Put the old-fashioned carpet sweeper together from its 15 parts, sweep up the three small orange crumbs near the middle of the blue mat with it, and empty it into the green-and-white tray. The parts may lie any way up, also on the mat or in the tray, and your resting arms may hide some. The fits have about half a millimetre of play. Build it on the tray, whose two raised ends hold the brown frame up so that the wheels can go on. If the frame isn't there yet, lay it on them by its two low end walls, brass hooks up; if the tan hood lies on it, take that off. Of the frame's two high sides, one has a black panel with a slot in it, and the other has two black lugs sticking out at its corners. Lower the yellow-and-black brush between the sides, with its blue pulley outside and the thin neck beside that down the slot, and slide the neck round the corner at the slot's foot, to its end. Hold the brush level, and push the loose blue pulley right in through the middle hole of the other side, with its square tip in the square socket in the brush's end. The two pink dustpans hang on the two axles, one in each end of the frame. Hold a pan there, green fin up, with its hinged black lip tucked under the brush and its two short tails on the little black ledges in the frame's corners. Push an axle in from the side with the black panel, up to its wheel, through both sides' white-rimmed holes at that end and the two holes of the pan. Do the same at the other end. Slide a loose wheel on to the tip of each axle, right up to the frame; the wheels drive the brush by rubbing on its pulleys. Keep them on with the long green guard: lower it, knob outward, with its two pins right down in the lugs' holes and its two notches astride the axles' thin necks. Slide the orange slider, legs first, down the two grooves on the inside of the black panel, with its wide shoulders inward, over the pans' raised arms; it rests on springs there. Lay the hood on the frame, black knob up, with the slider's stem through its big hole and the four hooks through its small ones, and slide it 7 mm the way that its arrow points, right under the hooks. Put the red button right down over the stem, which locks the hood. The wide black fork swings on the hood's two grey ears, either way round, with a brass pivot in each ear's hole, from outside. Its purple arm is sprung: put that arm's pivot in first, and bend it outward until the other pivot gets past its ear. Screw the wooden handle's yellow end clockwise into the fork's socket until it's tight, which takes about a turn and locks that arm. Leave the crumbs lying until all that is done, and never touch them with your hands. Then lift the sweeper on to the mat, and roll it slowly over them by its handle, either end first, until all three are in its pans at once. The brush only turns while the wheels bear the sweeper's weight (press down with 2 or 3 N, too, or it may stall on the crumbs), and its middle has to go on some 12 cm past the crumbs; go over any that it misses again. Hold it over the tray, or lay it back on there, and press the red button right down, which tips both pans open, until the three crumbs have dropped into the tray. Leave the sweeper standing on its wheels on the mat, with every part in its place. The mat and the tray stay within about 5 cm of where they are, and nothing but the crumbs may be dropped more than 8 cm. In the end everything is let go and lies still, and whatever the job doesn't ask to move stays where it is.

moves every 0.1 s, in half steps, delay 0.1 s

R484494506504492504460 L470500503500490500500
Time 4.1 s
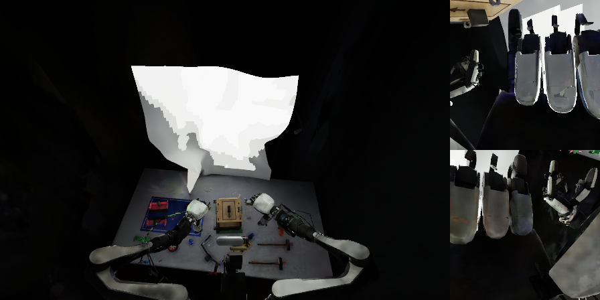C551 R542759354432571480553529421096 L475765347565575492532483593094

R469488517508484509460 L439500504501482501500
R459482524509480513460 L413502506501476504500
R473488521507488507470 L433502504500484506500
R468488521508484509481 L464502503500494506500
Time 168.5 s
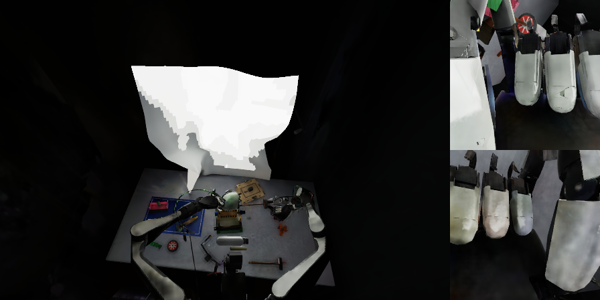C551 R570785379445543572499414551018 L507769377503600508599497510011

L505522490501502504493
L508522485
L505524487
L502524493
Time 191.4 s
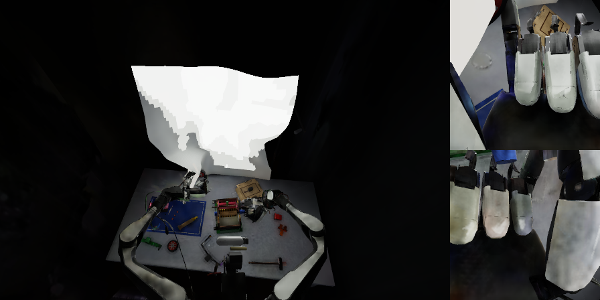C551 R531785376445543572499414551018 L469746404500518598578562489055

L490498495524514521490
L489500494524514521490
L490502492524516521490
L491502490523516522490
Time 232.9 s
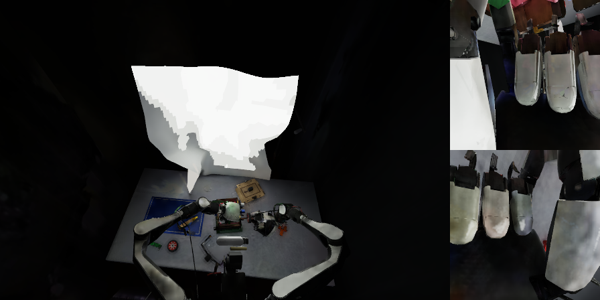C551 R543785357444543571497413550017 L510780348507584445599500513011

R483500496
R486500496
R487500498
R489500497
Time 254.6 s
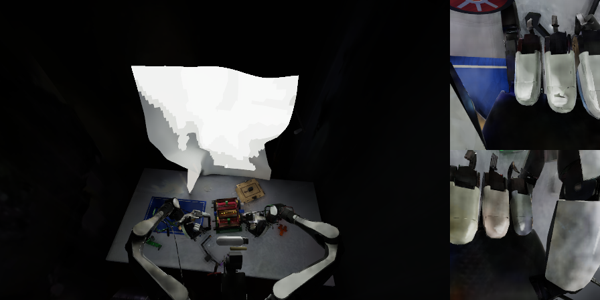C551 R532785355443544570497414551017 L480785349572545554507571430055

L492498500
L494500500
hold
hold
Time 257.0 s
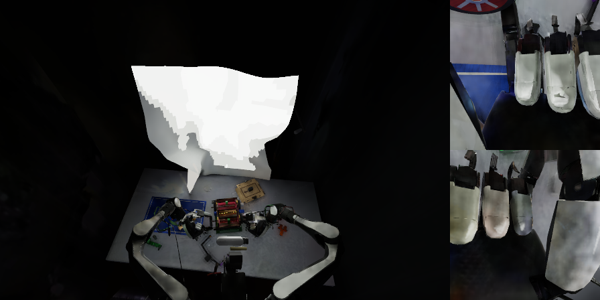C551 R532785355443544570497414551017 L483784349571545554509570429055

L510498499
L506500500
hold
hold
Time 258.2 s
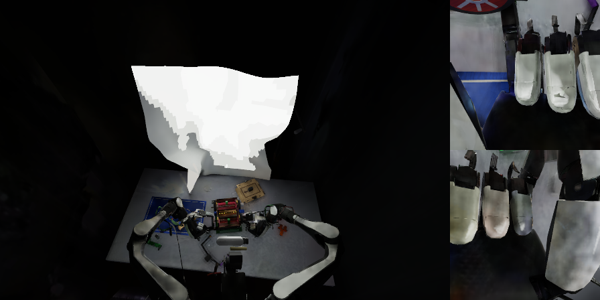C551 R532785355443544570497414551017 L485784349571545554509570429055

L521500500
L521500500
L521500500
L521500500
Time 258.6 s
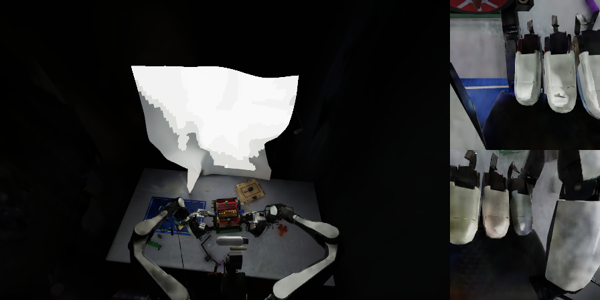C551 R532785355443544570497414551017 L488784350571546554508570429055

L516500499
L510500499
L507500499
L507500499
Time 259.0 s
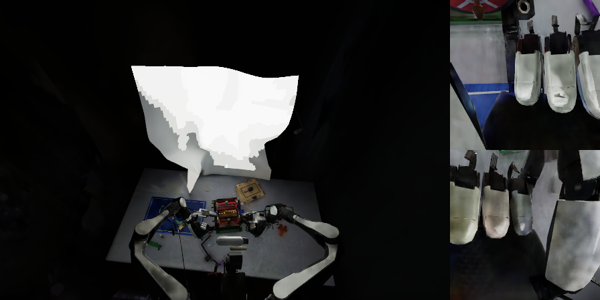C551 R532785356443544570497414551017 L489784350571546554508570429055

L506500497
L506500497
L506500497
L504500499
L504500499
L504500499
L504500499
L504500499
L504500499
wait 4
L503500500499500499525
L501500499499500499525
L501500499499500499521
L501498501500500500512
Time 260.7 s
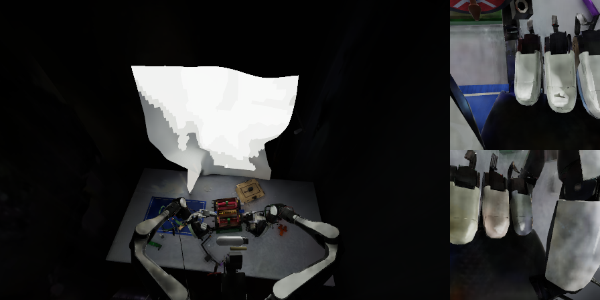C551 R532785356444544570497414551017 L489784349571546553508570429064

L500496506500498500508
L500496506500498500506
L500496506501498499505
L500496506501498499505
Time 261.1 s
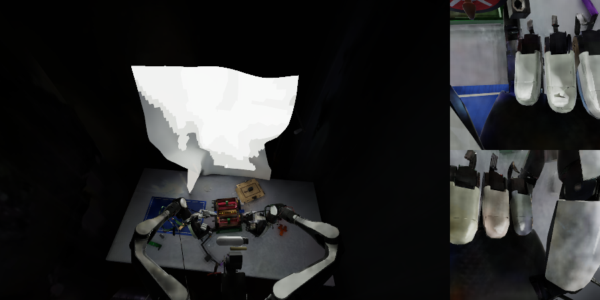C551 R532785356444544570497414551017 L489785349571547552507569428069

L500496506501498499505
L498496504501500499505
L500496503500500500505
L498498504500498500505
L500498503500500500505
L499498501500500500505
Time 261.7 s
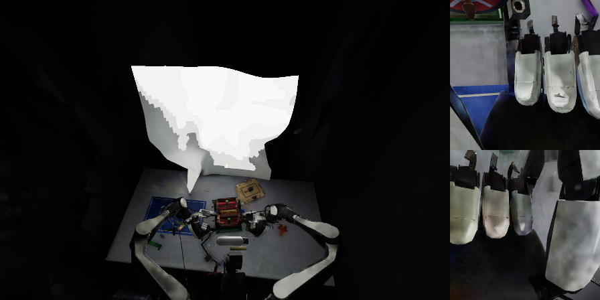C551 R532785356444544570497414551017 L490785349571547553508569428069

L499498501500500500505
L479500500
L463500498
L453502496
L451510493498498507500
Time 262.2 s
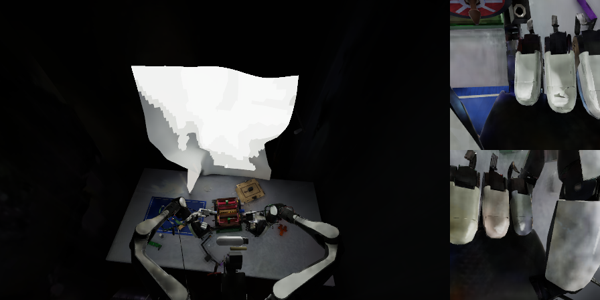C551 R532785356444544570497414551017 L489783350573543554511570429070

L451514491497500508500
L450514489497500508500
L447514489495500510500
L448514488495502510500
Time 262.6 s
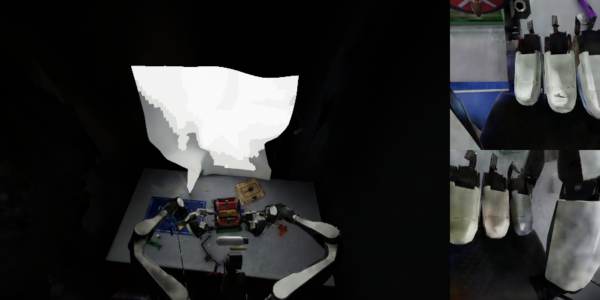C551 R532785356444544570497414551017 L486782350573542555513570430071

L451514488497502508500
L451514488497502508500
L453514486495502510500
L458514487495502510500
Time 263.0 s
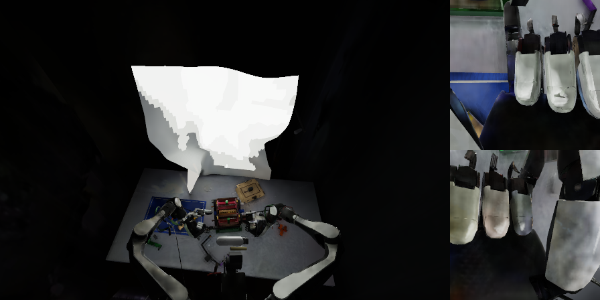C551 R532785356444543570497414551017 L484782350573541555513570430071

L465516488497502511500
L469516487495502510500
L472514487497502508500
L472514487497502508500
L471516486497502508500
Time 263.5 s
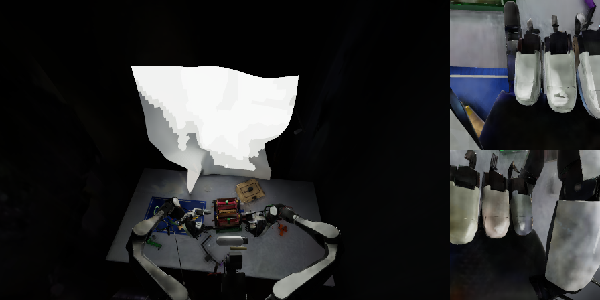C551 R532785356444543570497414551017 L482782350572542555512570430071

L478512490498502507500
L489506494
L496502496
hold
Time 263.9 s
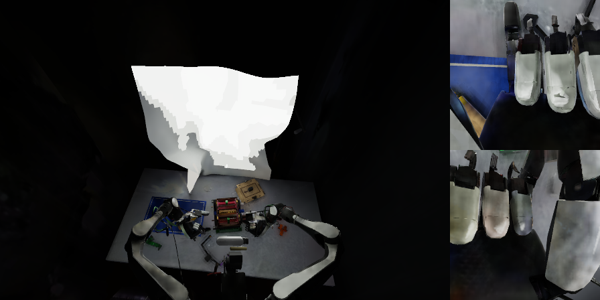C551 R532785356444543570497414551017 L479783349571545554510570429071

hold
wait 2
R500500500500500500521
R500500500500500500521
R500500500500500500517
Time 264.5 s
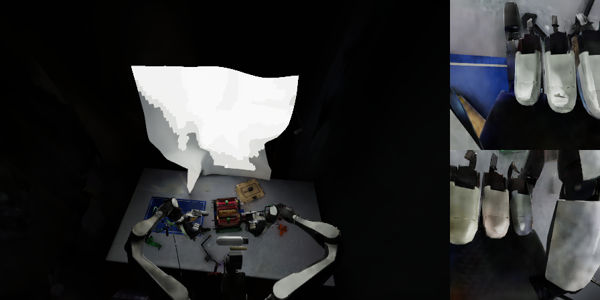C551 R532785355443544570497414551022 L479783348571545554509570429071

R500500503501502501510
R501498504503502500507
R500500503503502500505
R499498501500500500505
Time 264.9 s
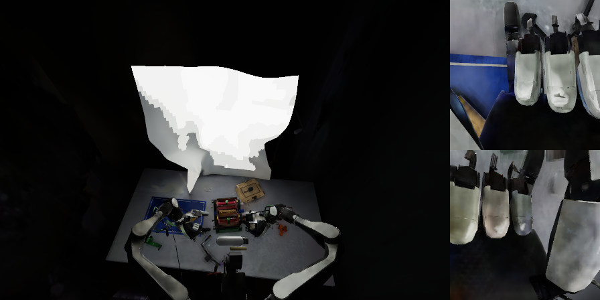C551 R532785355443543570496414550027 L479783348571545554509570429071

R500500500500500500505
R501500501500500500505
hold
hold
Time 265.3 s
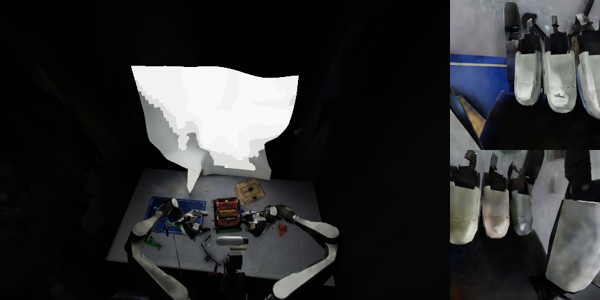C551 R532785355443543570496414551027 L479783348571545554509570429071

hold
R528500507499502501500 L500484506495492494469
R557500513497504500500 L498470510492484488469
R578504521497506497500 L497462511492480485478
R573506518490518495531 L495456515492476483492
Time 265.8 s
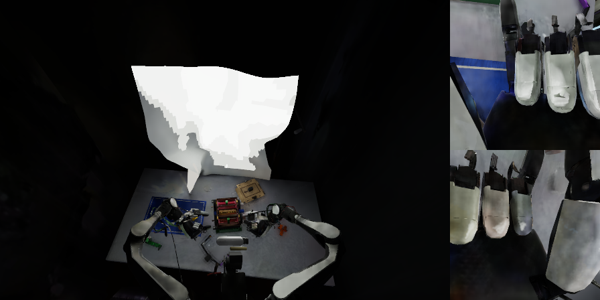C551 R538784356442543569498415552028 L479779350570542558520566428046

R558506510480530496531 L498448521490474480500
R538504500476530500524 L496446525490472477500
R531506493476528500514 L494446527490472477500
R530506494476528500509 L493446528488470478500
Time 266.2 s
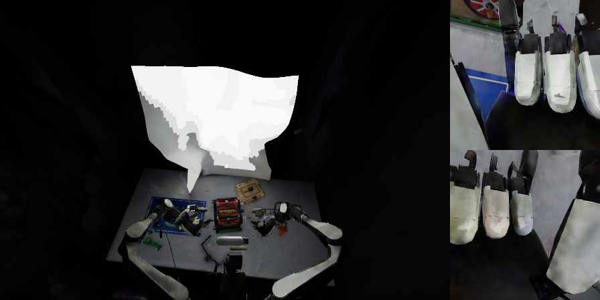C551 R546785358457554573511423563052 L479769355564536567543556429045

R530504494476528500507 L490446531490472477500
R531504496476530500506 L487446533490472477500
R531504496476530500505 L483450535488472478500
R531504493476528500500 L480448534490472477500
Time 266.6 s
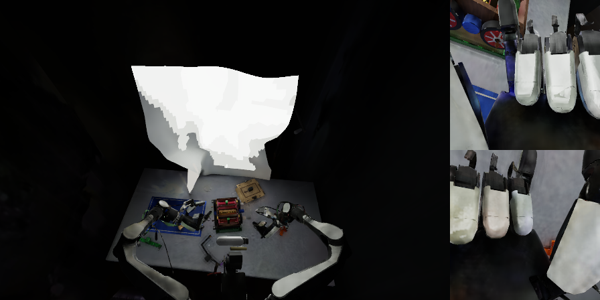C551 R549785357469564571524434571054 L478759360557532576562544435045

R531504493476528500500 L477450534490472477500
R530504494475528499500 L473452536490472477500
R530504494475528499500 L471454537490472477500
R529502496476528500500 L467456538490470477500
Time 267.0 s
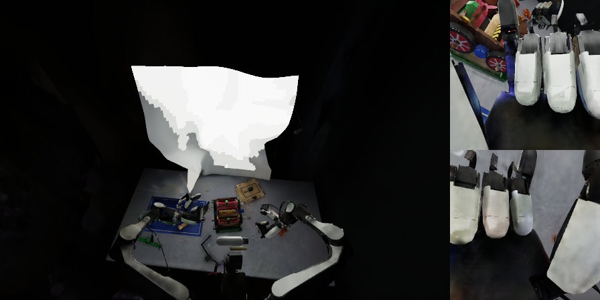C551 R555786356484577562542449575055 L473748369545529584581525448045

R530504494476528500500 L466458537490470477500
R530504494476530500500 L460460536488472478500
R530504494476530500500 L457462536490472477500
R530504494476528500500 L453462535490472477500
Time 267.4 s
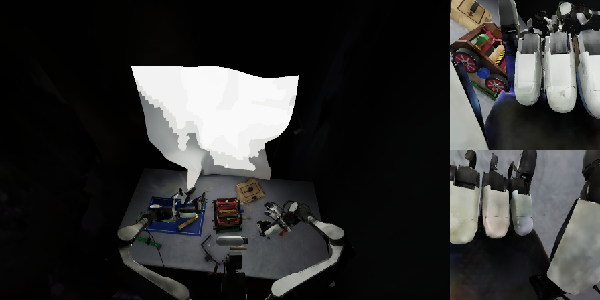C551 R559786355495586550559462572055 L466740376532529590593508464044

R531504496476528500500 L452466533490472477500
R531504496476528500500 L449468533490472477500
R530504494476528500500 L448470531490472477500
R530504494476528500500 L445474529491472476500
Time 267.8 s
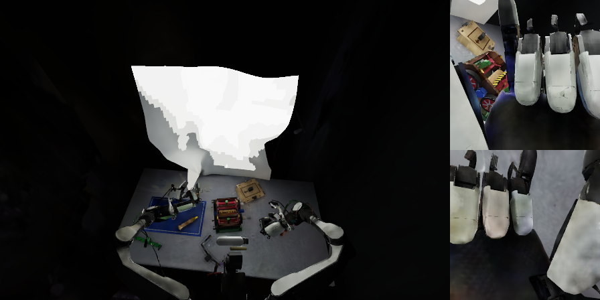C551 R563787354501593537571474565055 L457734382521531593598492480044

R530502494477528499500 L441476527491472476500
R531502496477528499500 L439480525490472477500
R531502496477528502500 L438480524490472477500
R531504496477528502500 L437482520491472476500
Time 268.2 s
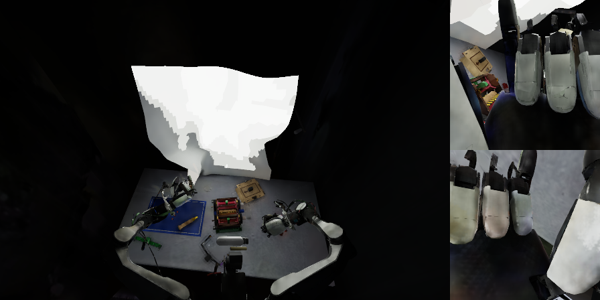C551 R568787353506598520584485552055 L446729388509535593597474500044

R533506494476528500500 L435486518493472477500
R529506493476528500500 L434490514491472476500
R526506493476528500500 L433492512491472476500
R517504495486516499500 L460496507495484486500
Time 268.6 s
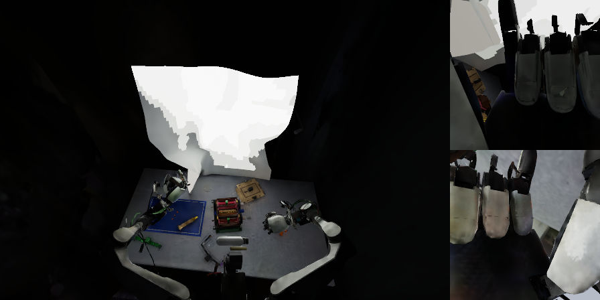C551 R573787353506600502593494535055 L433727392497540592589459521044

R516504497487514498500 L466498504496486487500
R516502497484516501500 L462500502495484486500
R519502497484516501500 L459502502495482486500
R514502498492510500500 L476500500498490491500
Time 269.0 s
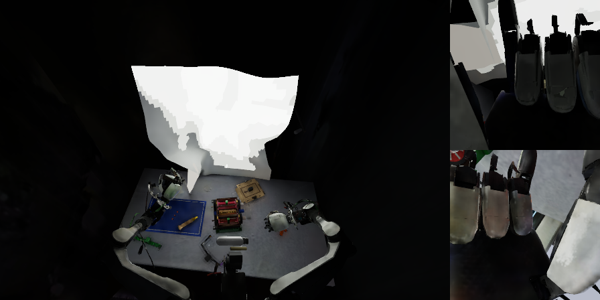C551 R575788352505599491597497524055 L425726393491543590581451532044

R511504498493508498500 L482502501496492493500
R509504498492508500500 L482502501496492493500
R509502498492508500500 L479502500498490491500
R509502498494508500500 L482500501499492493500
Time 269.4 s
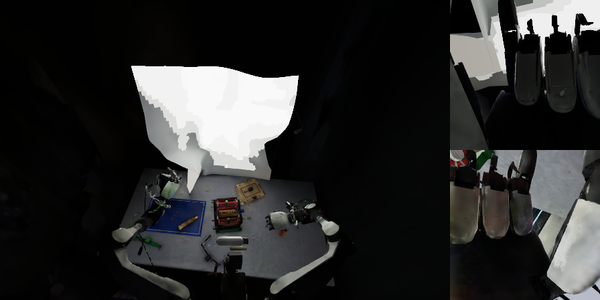C551 R577788352504599485598499518055 L421727393488546588576447538044

R509502498494506500500 L486502499497494494500
R510502496493506498500 L486502499499494496500
R509502498494506500500 L483500499499494496500
R507502499496506501500 L486502499499494496500
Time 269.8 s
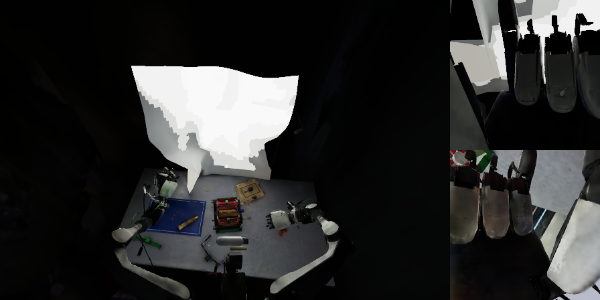C551 R578788352502598481599500512055 L417727393485547587571444543044

R506502497 L493500501
R503502497
hold
hold
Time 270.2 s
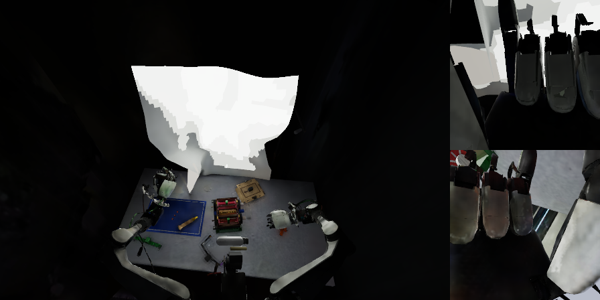C551 R579788352502598480599500511055 L416727393484548586570444544044

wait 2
R511502498490510498500 L475504496498490489500
R520504495480522499500 L448508493494478478500
R526502498477528502500 L434510490494472476500
R527502497477530502500 L434512487494472476500
R527504497477528502500 L439518483494472476500
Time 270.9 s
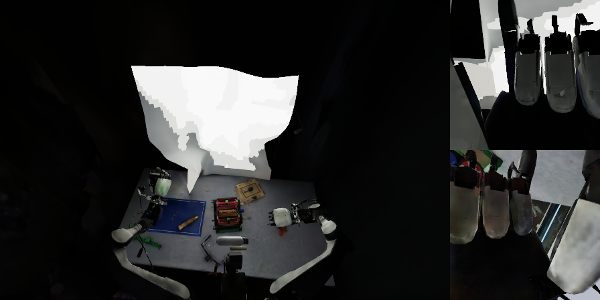C551 R582788351495593464600502492055 L405729391478554581552436557044

R529504496477528499500 L440520479494472476500
R527504497477528499500 L443522476493474474500
R527504497477530499500 L445524475494474473500
R528506499479530500500 L446526471496472474500
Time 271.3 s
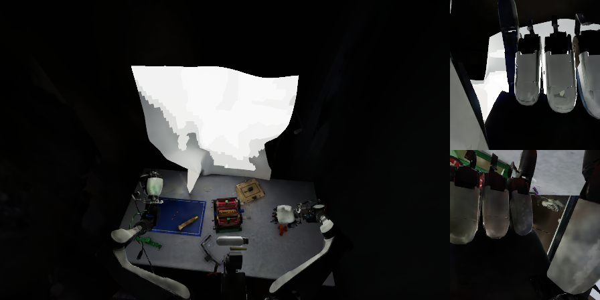C551 R586788350487587452597501474055 L395733388475561575531431566044

R530506497477528499500 L449528468494472476500
R520504498486516499500 L456532464494472476500
R510504502 L458532463496472474500
L464536460496474474500
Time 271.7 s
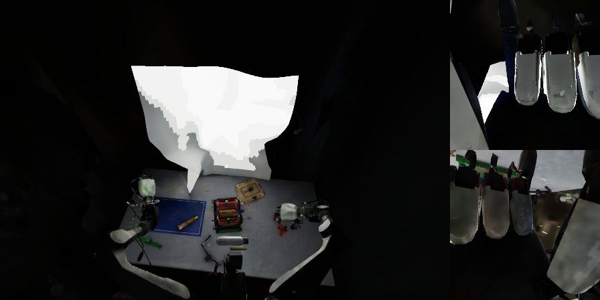C551 R590789349479580445591497460055 L385739381472568567505431572044

L465536459496474474500
L470538455496472474500
L472540455496472474500
L480542454496474471500
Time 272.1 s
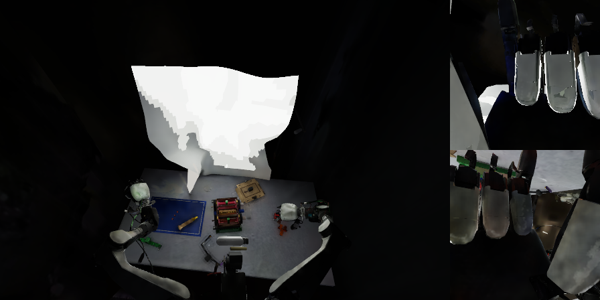C551 R591789349478580445591497459055 L378747373473576560479435573044

L483544451494474473500
L488544448496472474500
L493546447496472474500
L501548448494474473500
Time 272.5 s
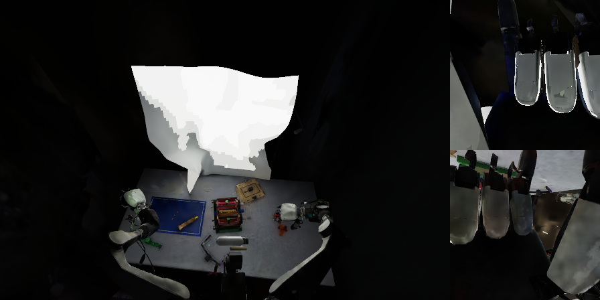C551 R591789349478580445591497459055 L374757361477583551451445568044

L505550446494474473500
L511550447494474473500
L515550448494474473500
L514532468498484483500
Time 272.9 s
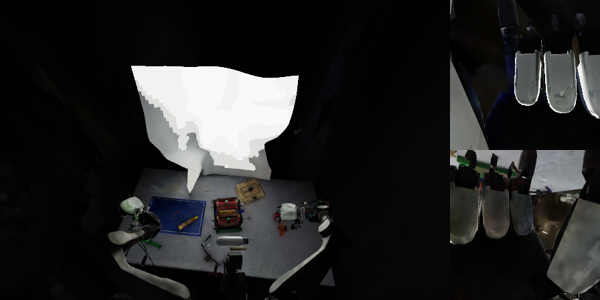C551 R591789349478580445591497459055 L375766352483588545433457560044

L517532468498484483500
L523540460495480480500
L520532466495484483500
L526532469497486481500
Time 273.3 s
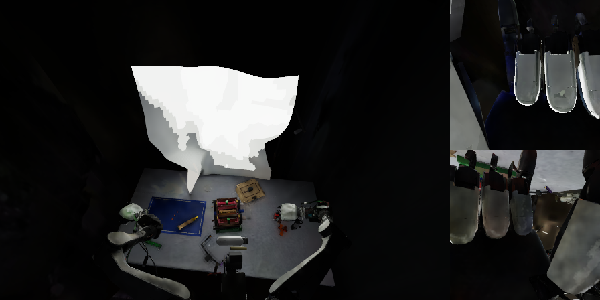C551 R591789349478580445591497459055 L379773343490591540420469551044

L532538460495480477500
L526532466495484483500
L533530470495486483500
L537534469494484481500
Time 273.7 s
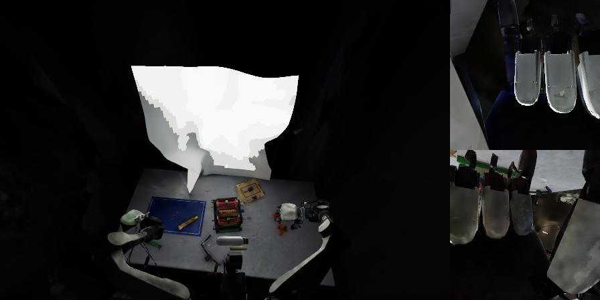C551 R591789349478580445591497459055 L383778338496593537412479543044

L538534468495484480500
L536528478497490484500
L531522483498492489500
L526518487498494491500
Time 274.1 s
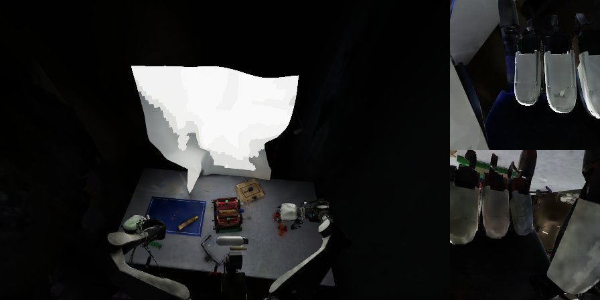C551 R591789349478580445591497459055 L389784332503594534407491534044

L523516490498496491500
L517512492499496493500
L516510494499496493500
L514510495497496494500
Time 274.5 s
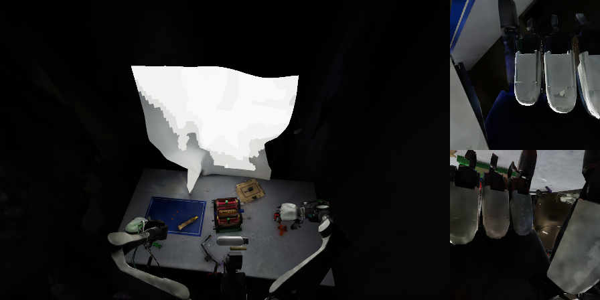C551 R591789349478580445591497459055 L392787330506594533405495532044

L514510495499496496500
L514510495500496494500
L512506495
L506502497
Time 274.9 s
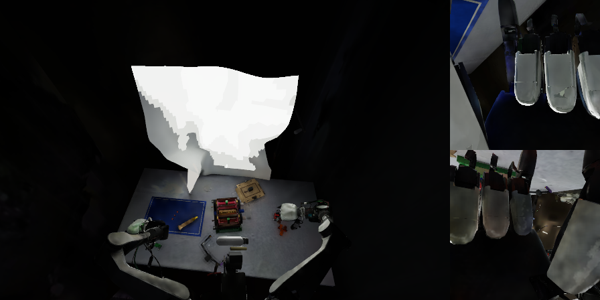C551 R591789349478580445591497459055 L395788329509594533404499529044

hold
hold
hold
R500516500500500500496 L499518501500500500493
R500530500 L499530501500500500493
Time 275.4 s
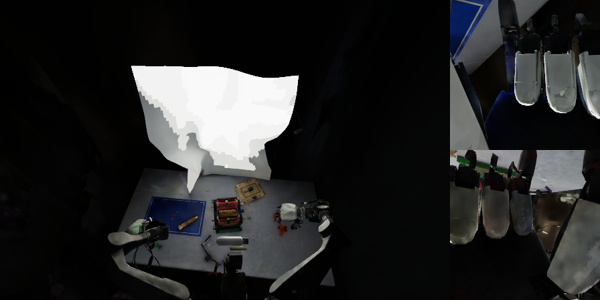C551 R591790350478581445591497459055 L395789329509594534404499529043

R499536499 L497536500499502501495
R499532496 L499532499
R499524499 L497526497
R500518500 L497520500
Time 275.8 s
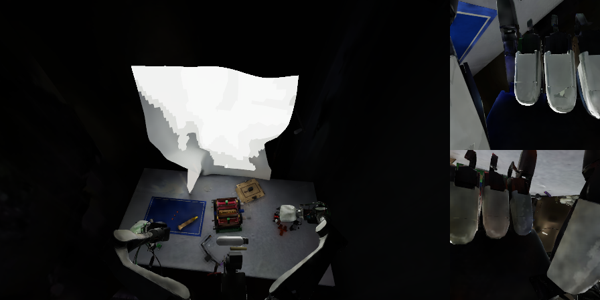C551 R590795349478580445591497459055 L395794329509594534404499529039

R500516500 L497516500499500501495
R500516500 L497516500499500501495
R501516499 L499518499
R500516500 L499516499
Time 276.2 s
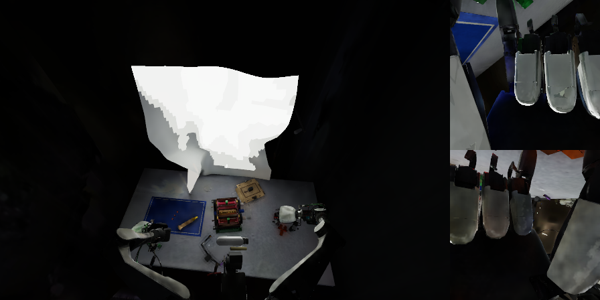C551 R590798350478580445591497459055 L395797329509594533404499529036

R500510500500498500460 L499512499500500500467
R500504500500498500460 L499506499500500500467
R500502500500500500460 L497502500499500501479
R500500500500500500467 L497500500499502501486
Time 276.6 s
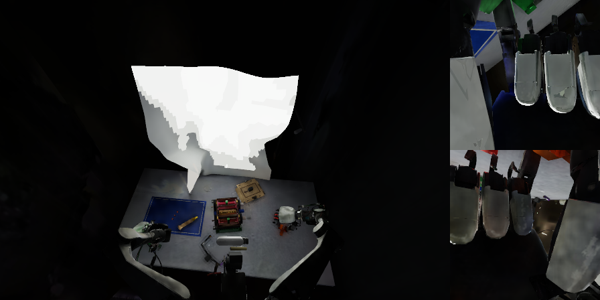C551 R590799350478580445591497460038 L395799329509594533404499529018

R500500500500500500467 L499502501500500500486
R500500500500500500467 L500502500500500500486
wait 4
L501462499
L504422499500502497490
L526420514513506488490
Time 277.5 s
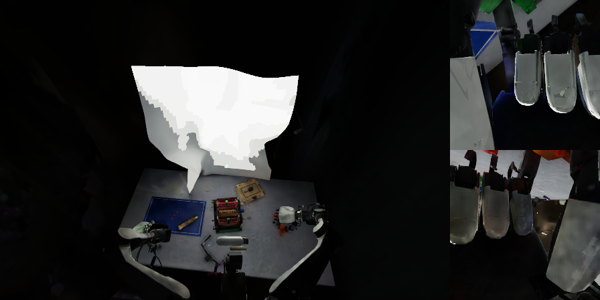C551 R590799350478580445591497460038 L397797328510595530405500531018

L541436527525512480490
L555462525525516474490
L564476520521518473490
L563480519520520474490
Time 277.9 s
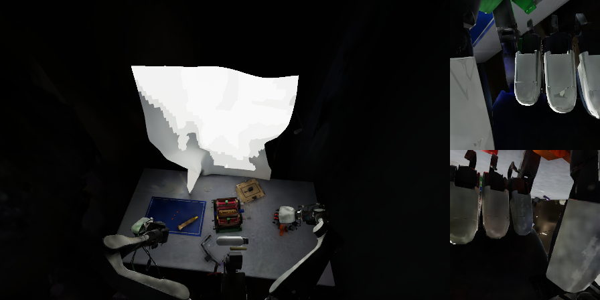C551 R590799350478580445591497460038 L404787333525588541408508539018

L561480520520520474490
L557480518518520475490
L556482517518518475490
L559482517520518477490
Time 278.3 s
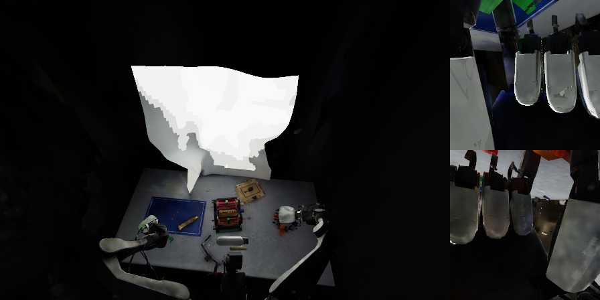C551 R590799350478580445591497460037 L418784338546574549416518552018

L557484515520520477490
L560486516518520475490
L557490513517520477490
L557488515518520478490
